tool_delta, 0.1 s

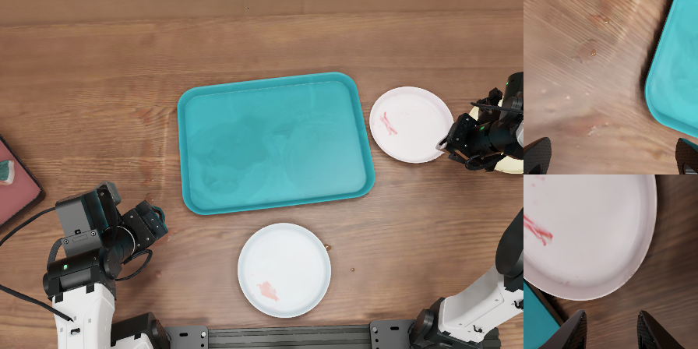R 354 837 338, -29 94 19, 80 34 -49, 32. L -234 809 184, 13 86 49, 82 -37 44, 75. Camera 923, -2 94 33, 100 2 0

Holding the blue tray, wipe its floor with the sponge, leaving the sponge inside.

R497479484498504488501 L533479501508505488501
